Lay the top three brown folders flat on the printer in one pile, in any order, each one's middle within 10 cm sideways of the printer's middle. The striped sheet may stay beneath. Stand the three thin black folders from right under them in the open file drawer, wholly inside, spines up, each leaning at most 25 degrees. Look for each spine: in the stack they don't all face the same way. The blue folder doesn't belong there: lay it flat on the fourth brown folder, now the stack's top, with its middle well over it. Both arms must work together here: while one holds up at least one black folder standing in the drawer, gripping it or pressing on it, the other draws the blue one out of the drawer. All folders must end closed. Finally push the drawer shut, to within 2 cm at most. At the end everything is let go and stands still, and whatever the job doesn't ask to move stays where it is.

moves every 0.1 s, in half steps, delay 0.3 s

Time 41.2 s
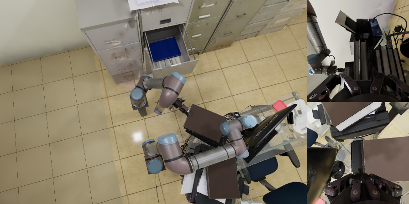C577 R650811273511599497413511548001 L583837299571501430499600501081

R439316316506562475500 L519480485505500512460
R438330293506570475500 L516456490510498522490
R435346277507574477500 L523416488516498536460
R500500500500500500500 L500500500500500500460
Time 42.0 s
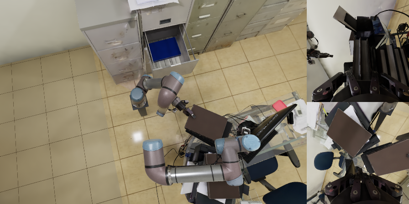C577 R639772242528596493438523575001 L589835294571504430497600502055

R501500504
hold
hold
hold
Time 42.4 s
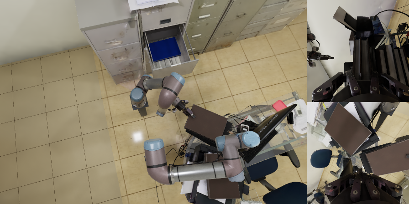C577 R640775246527596494435523572001 L588836294571503430497600501055

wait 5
R495488482501506498500 L501480498503500505490
R490476464501512496500 L501464496505500512490
R478450422502526492500 L509432492511500524490
R468428386503538490500 L516408490516500536490
R454414344504550487500 L525390487519500546490
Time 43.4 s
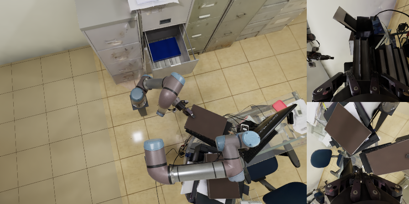C577 R640774246527596494435523573001 L589836294571503430497600501055

R443404313504556487500 L530378484522500551490
R431404290505560485500 L539374483525500556490
R423410275507560485500 L546372481526500558490
R415424267506558487500 L553368477528500559490
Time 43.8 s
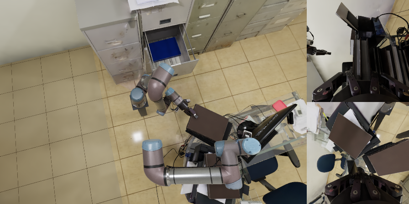C577 R637767234530595491447524581001 L591826293570516431484599507055

R408438262507554490500 L560364475527500561490
R402456261507548492500 L563356473527500561490
R398470259506544494500 L563350473527500561490
R396482259506540494500 L541344481523500549490
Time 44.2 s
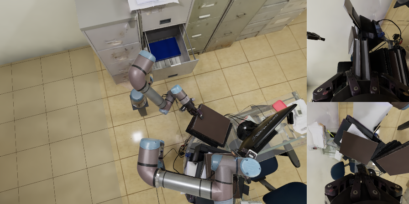C577 R629756207533593486470524592001 L597813290564537433464592516054

R394492260506538494500 L521340492517500539490
R392496260508536496500 L500354500511500524490
R392500260508536496500 L487370507506500514490
R396500273508534496500 L486402506502500507490
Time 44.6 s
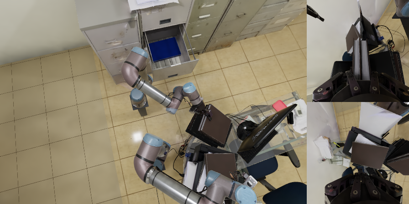C577 R618751178533593482489523597001 L605796286553558438444579526054

R403502286506532495500 L488434505
R418500324505526497500 L492460504
R434500354503520497500 L496476501
R455500402503514499500 L497484501
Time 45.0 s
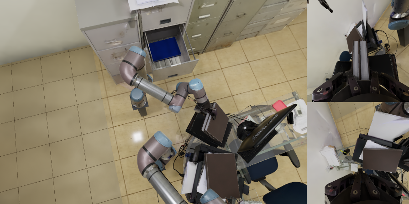C577 R606751149532593480504520598001 L604782287548565441437572529055

R471500439503508499500 L498488499
R483502467 L500494500
R492502485
R496502492
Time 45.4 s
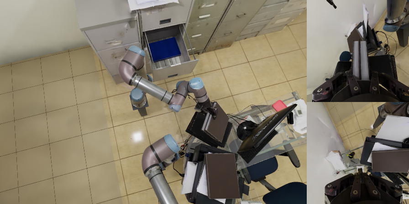C577 R597751131531593479514518597001 L604778287547565441437572529055

hold
hold
hold
hold
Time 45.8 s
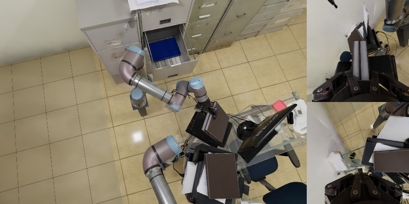C577 R596751128531593479515517597001 L604778287548565441437572528055

L500504500
L500506500
L500504500
hold
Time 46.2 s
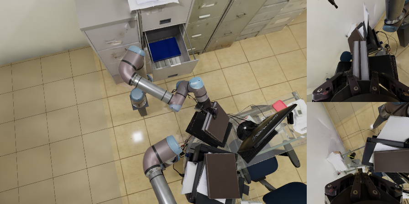C577 R596751127531593479515517597001 L604777287548565441437572528055

hold
hold
hold
hold
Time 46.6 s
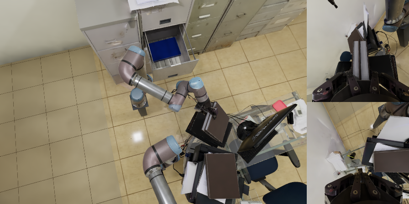C577 R596751127531593479515517597001 L604778287548565441437572528055

L506476495500504500490
L513450493500508500490
L523404480500516500490
L532364470500522500490
L533352433500530500490
L531350401500538500490
L520382353500542500490
L509416314500546500490
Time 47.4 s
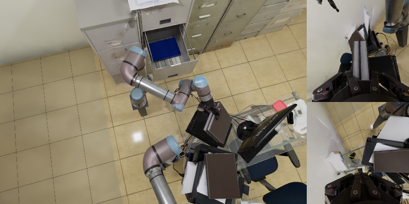C577 R596751127531593479515517597001 L606769285544565439438572532055

L501448287498548499490
L497472271498548499490
L504488269499546497490
L512498271497544497490
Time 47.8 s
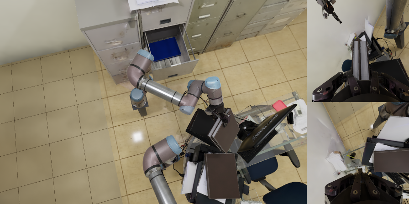C577 R596751127531593479515517597001 L610754270533566432444572542055

L527508278497542497490
L539514286496540499490
L551520294496538499490
L559524301496536499490
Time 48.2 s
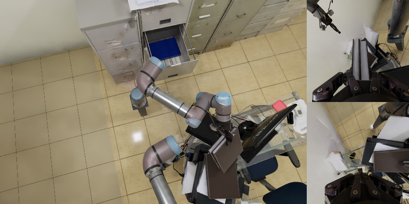C577 R596751127531593479515517597001 L611752242520565427454572551055

L561526316494534498490
L559528328495532496490
L544542369493524496490
L531558405489518495490
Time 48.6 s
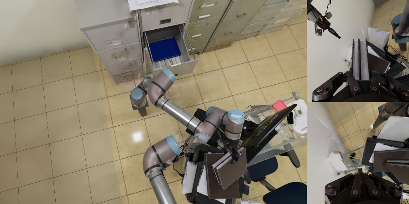C577 R596751127531593479515517597001 L617754217509564424463573557055

L512574455485512493490
L496584492483506493490
L482594526476504489490
L471600552471502487490
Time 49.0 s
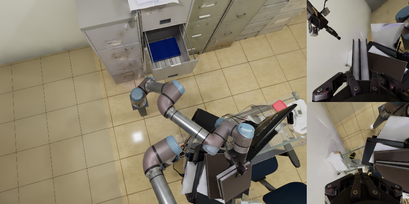C577 R596751127531593479515517597001 L623759200501562421470575559055

L467608561467500486460
L465618565467500486460
L467626559471500487460
L471626554476500489490
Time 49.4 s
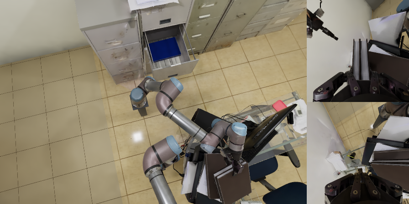C577 R596751127531593479515517597001 L622769201502554416476582552052

L476624543483500493490
L481622536490500497490
L485616529496500499460
L489612524497500501460
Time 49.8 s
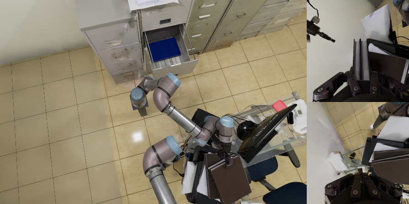C577 R596751127531593479515517597001 L619783208506542409481590540054

L491590516501500503516
L495566509501500503514
L496544505503500503513
L499530502503500503512
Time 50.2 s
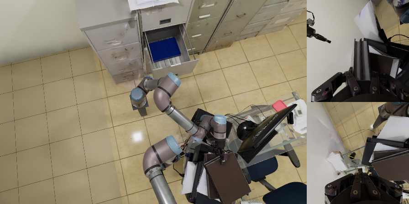C577 R596751127531593479515517597001 L617795212506538408484592536059

L499522502501500503509
L498510499
L498510499
L498508499
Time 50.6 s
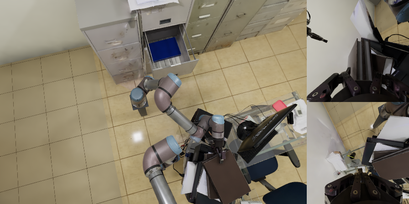C577 R596751127531593479515517597001 L617800213506538408483591537073

L500506500
hold
hold
hold
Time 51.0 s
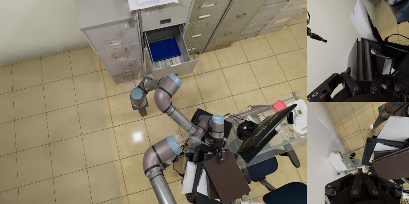C577 R596751127531593479515517597001 L616801213506538408483591537073

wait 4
R511500526499496502500 L499498518
R520500550497494501500 L498498535
R542500601497486501500 L495500549
R560500644495480503500 L494498559
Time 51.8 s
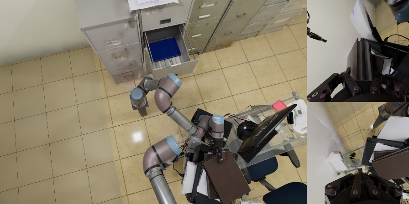C577 R596751127531593479515517597001 L616802213506538408482591537073

R580498690495474503500 L493496565
R592498723492468504500 L493496569
R601498744492466504500 L492476587
R605500758492464504500 L491456604500498500500
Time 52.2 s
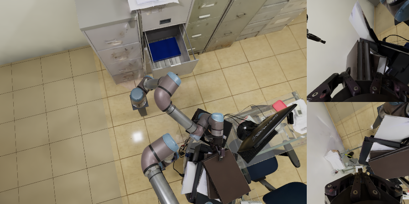C577 R600751138531593479510518598001 L616803217506539408482591537073

R607508763492460504500 L492462640506484500500
R607516763492458506500 L493468672509470499500
R606538761493454508500 L493488705514454496500
R603558756493450510500 L496506729519440493500
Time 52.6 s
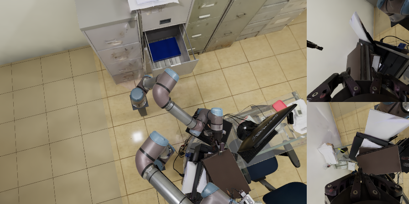C577 R612751166532593481496521598001 L616800227506538408483591537073

R598588746493444515500 L496518746519432491500
R595612736494440519500 L495526754521426492500
R587640721493436523500 L490538756519424491500
R581662707494434525500 L486548757518424491500
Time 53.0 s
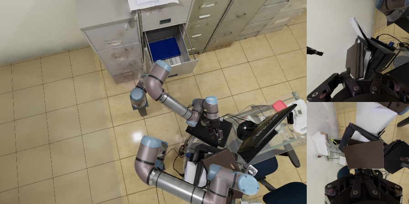C577 R626755197532594485477523594001 L616797250522543412478590538073

R575682693495432530500 L477566752511426491495
R570696681495430530500 L470582748507428490495
R568704672494430532500 L458602738501430490491
R566710665494430532500 L450618730497434489491
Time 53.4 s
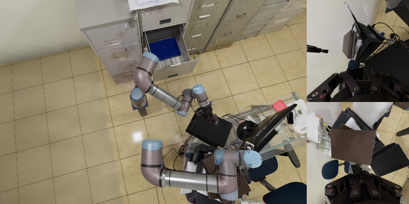C577 R637771224527596490451522584001 L615801281549548427469588537073

R568712638496438528500 L449636706491440482493
R572714612497446524500 L449648685485446474493
R577708568499460518500 L460656638478460464500
R560656537498474512500 L467628594479474466500
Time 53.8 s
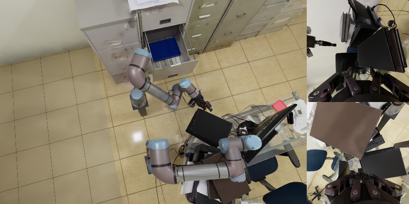C577 R645794244516599494427516566001 L611812309570546445464589528066

R562650509500484506500 L472626563476484457500
R544604499501492504500 L477598539480490464500
R543594490 L482594524480494462500
R541588483 L483592516482498463500
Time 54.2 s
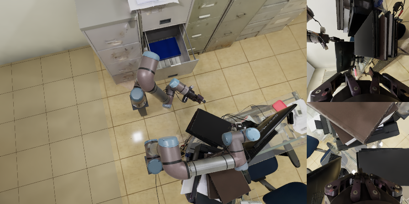C577 R654818254509599495415510551001 L608829327584532456471595516061

R531566487 L487570509486498471500
R522548490 L490548505491500481500
R513528493 L492530504495500488500
R507516498 L495516503
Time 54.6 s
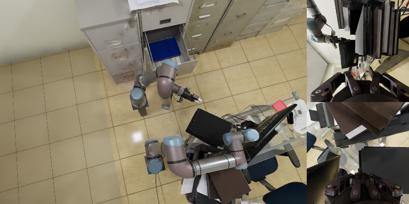C577 R659830253508600496413509549001 L606841331589515457487599507061

R503508499 L497510501
R503506499 L497506501
hold
hold
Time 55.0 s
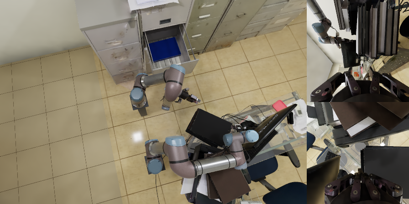C577 R661834252507600496413509549001 L605845331590507457494600504061

hold
hold
hold
hold
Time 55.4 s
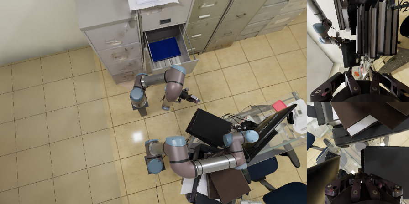C577 R661835252507600496413508549001 L605846331590507457494600504061

R500516500
R503534499
R504560499
R505580497
R505586497
R506586495
R505564497
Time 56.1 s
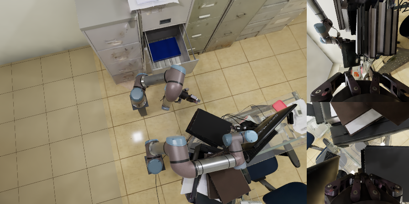C577 R662838252507600496413508549001 L605846331590507457494600504061

R503544499
R503524499
R500512500
R490506505
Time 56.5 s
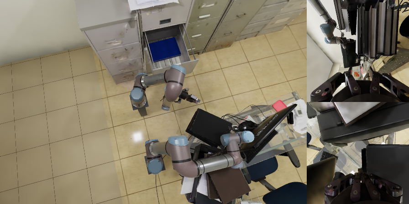C577 R662848252507600496413508549001 L605846331590507457494600504061

R480502511
R473502519
R466496527
R465496533
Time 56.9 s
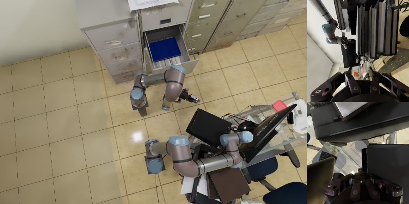C577 R662850252507600496413508549001 L605846331590507457494600504061

R461496538
R460498540
R460498542
R457498543
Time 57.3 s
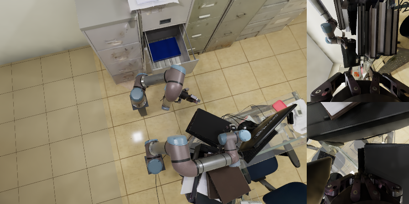C577 R659851254507600496413508549001 L605846331590507457494600504061

R455498545
R454498547
R454498547
R471482533
